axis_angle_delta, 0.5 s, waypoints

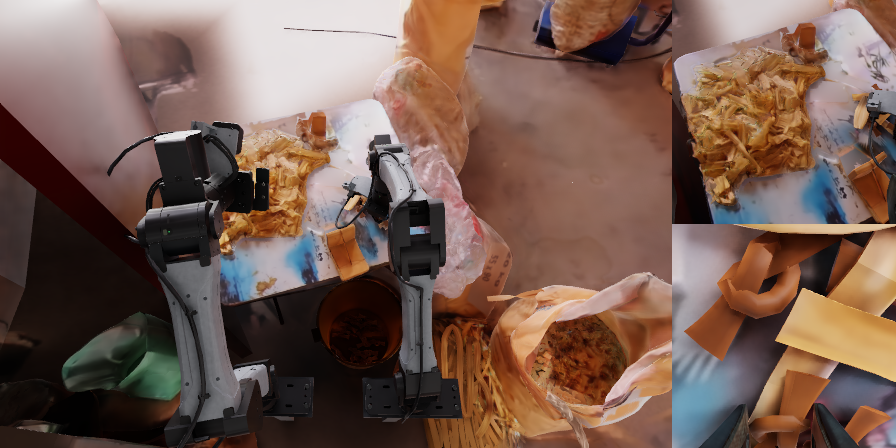R 453 -109 16, -1 0 -100, 88 -47 -1, 30. L 307 178 399, 77 -7 -63, -10 -100 -1, 98. Camera -101 0 974, 48 1 -88, 1 -100 0

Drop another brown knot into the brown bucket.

right position: -0.2 -0.2 0.2; rotation: -0.15 0.71 -0.69 0.1; gripper: 1.9
